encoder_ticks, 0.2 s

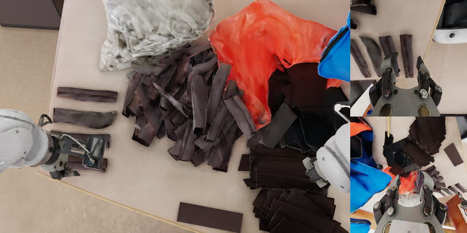R joints 76 -74 -79 -114 -134 2 -47, 381 -269 253, 10 -14 -99, -59 79 -17, 48. L joints -13 -33 40 -96 45 -40 -14, 369 254 48, 0 -35 -94, -100 7 -2, 46. Camera 233 10 1123, 24 2 -97, 9 -100 0
2908,1212,1149,752,523,2067,1517,48,1899,1672,2505,954,2562,1596,1891,46

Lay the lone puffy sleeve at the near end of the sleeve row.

2908,1212,1149,752,523,2067,1517,48,1837,1739,2505,933,2573,1527,1889,46
